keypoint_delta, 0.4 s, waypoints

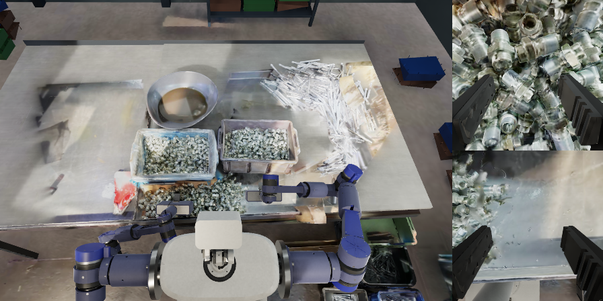R 171 1209 493, 0 90 43, 100 -1 1, 49. L -211 1266 470, 6 85 53, 100 -6 -3, 46. Camera 1334, 1 85 52, 100 -1 0

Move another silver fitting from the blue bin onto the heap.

R500500500496500500505500500 L490475495495500500505500500
